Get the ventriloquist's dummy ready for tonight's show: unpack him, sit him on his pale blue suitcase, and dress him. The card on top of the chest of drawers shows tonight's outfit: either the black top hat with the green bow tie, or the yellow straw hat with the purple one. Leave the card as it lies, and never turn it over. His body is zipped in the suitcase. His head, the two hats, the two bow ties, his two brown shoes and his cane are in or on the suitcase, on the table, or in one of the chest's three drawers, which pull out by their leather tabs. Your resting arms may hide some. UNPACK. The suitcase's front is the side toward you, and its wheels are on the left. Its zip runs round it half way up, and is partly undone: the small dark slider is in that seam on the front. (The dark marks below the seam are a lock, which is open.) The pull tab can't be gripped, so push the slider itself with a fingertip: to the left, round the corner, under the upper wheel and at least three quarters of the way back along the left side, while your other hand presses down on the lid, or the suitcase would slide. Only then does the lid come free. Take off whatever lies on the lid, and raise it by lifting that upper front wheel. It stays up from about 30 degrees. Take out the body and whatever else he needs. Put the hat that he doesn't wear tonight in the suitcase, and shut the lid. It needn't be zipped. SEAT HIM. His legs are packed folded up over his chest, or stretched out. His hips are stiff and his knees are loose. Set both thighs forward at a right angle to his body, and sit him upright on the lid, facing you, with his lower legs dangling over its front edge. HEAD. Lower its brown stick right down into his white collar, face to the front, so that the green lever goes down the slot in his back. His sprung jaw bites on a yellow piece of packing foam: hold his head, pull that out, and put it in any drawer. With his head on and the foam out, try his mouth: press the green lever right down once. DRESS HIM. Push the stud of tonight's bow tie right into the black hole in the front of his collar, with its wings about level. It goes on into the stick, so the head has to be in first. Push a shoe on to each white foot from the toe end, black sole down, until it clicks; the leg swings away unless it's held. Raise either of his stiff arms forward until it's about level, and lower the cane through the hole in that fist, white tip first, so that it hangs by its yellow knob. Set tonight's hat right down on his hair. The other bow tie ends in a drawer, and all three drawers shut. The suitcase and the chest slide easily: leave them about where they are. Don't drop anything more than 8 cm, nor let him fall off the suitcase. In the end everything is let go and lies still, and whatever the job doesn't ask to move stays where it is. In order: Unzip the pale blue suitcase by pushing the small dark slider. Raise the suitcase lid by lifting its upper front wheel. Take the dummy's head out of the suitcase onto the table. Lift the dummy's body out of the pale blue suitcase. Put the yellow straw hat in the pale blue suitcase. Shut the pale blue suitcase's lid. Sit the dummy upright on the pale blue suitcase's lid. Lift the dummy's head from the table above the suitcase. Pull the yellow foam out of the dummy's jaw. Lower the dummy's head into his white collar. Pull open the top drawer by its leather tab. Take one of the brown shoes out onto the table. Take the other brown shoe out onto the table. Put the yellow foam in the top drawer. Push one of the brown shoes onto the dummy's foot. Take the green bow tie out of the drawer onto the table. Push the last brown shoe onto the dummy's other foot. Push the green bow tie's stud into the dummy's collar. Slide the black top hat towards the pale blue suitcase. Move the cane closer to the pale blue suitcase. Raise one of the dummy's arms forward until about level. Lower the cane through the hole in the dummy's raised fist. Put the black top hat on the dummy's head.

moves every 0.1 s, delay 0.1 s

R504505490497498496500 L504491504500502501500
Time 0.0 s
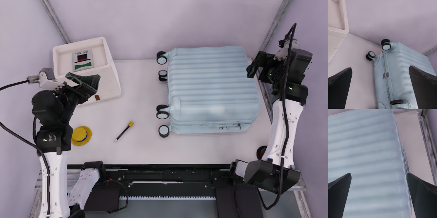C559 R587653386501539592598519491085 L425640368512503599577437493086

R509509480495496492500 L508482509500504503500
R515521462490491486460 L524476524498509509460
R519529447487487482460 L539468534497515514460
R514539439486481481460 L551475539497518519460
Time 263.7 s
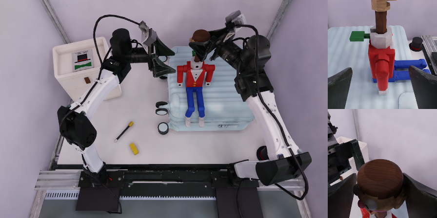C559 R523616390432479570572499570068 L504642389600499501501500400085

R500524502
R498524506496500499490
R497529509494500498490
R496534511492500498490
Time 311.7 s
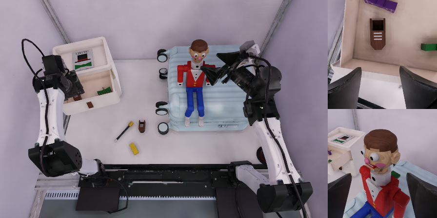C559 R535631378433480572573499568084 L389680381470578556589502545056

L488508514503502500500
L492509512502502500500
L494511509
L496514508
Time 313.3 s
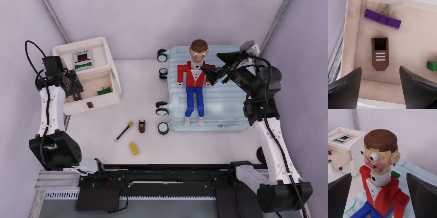C559 R535631378433480572573499568084 L385687388470576557590502544056

hold
hold
hold
hold
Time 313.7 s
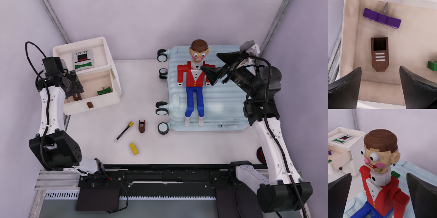C559 R535631378433480572573499568084 L385687388471576558590501543056

hold
L499503501
L498505503
L496511507
L494515511
L494514510
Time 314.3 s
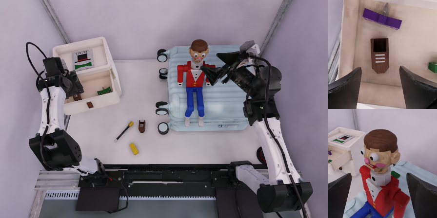C559 R535631378433480572573499568084 L384690389471576558590501543056

L495513510
L496510510
L496509509
L497508507
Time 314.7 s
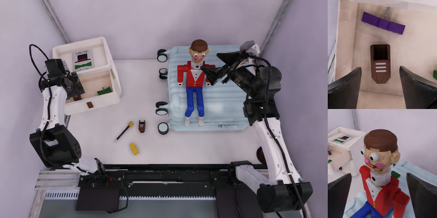C559 R535631378433480572573499568084 L383694391471577558590501543056

L497507506
L497506506
L497507506
L497509506
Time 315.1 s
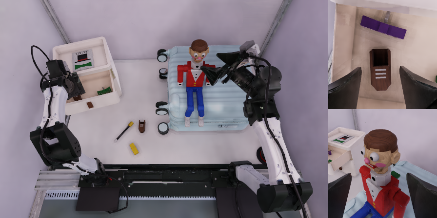C559 R535631378433480572573499568084 L382696393471576558590501543056

L498509506
L498506505
L499503504
L499501502
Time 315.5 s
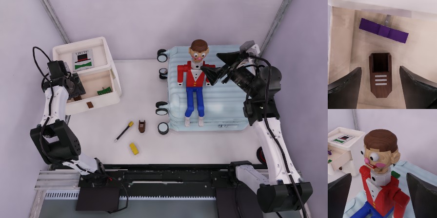C559 R535631378433480572573499568084 L382698394471576558590501543056

hold
hold
hold
L500501501500500500460
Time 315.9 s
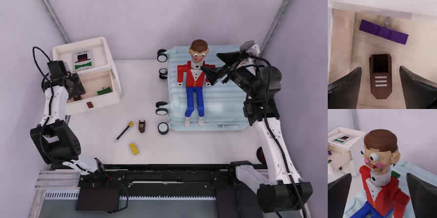C559 R535631378433480572573499568084 L382698394471576558590501543056

L500501501500500500460
L500501500500500500460
L500501500500500500471
L500501500500500500471
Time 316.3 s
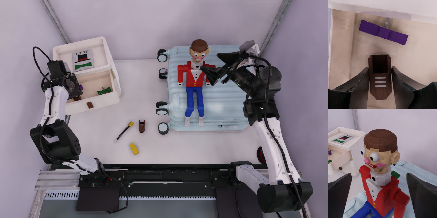C559 R535631378433480572573499568084 L382698394471576558590501543031

L500501500500500500471
hold
hold
hold
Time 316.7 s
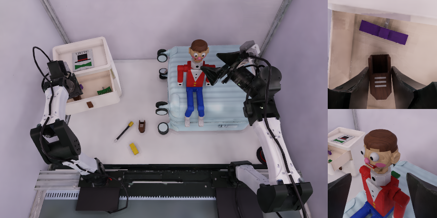C559 R535631378433480572573499568084 L382698395471575559590501543031

L501502499
L501502499
L501502499
L501502498
L501502498
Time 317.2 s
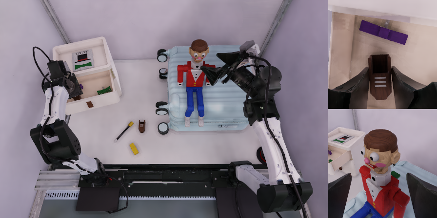C559 R535631378433480572573499568084 L381698395471575559590501543031

L501502498
L501502498
L501502498
L501502498
L501502498
L501502498
L502495496
L503488495
L504475491
L506462488
L509448485501500499490
L511434486505499500490
L522427481510499500490
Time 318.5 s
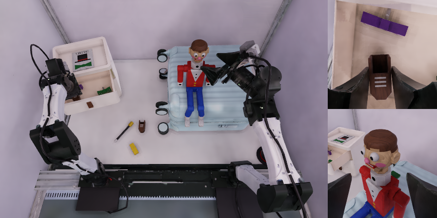C559 R535631378433480572573499568084 L383694391472579555590502543031

L535424474512498499490
L531440478511498499490
L531451479510497498490
L530465479507496498490
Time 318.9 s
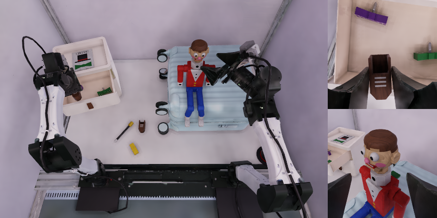C559 R535631378433480572573499568084 L392678385474575561591497541031

L536470478506497497490
L528471484507497498490
L527477483507496498490
L528485483506496498490
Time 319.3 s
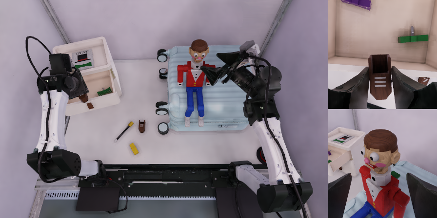C559 R535631378433480572573499568084 L402674379477575562591495540031

L537492482504497498490
L527495484503497498490
L524500485502496498490
L523505486502495499490
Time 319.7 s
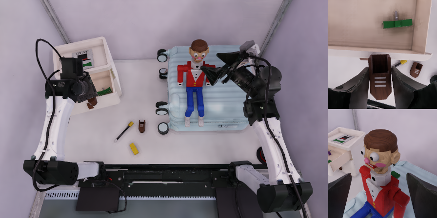C559 R535631378433480572573499568084 L412675375481576562593493537031

L531510484502497499490
L525504488503497499490
L521504489504496499490
L520506491504496499490
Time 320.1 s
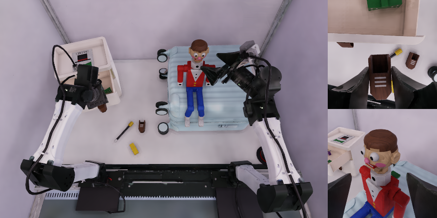C559 R535631378433480572573499568084 L422682370483578560593493535031

L527513488503498499490
L522506493504498499490
L520506496506497499490
L521507497507496499490
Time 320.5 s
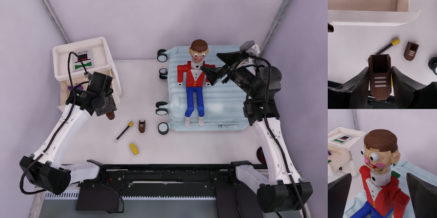C559 R535631378433480572573499568084 L431689365485581556595496532031

L527514495506498499490
L521507498507498499490
L520507501508498499490
L521509501509498499490
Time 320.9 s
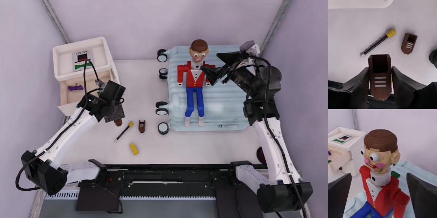C559 R535631378433480572573499568084 L438697361486582555596498528031

L527515498508500500490
L522509500508499499490
L522509502508498499490
L523512503508498500490
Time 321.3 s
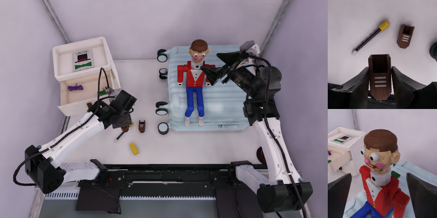C559 R535631378433480572573499568084 L445705357488582556597499524031

L529519500508501501490
L523513501508500501490
L524512503509499500490
L526512505510499499490
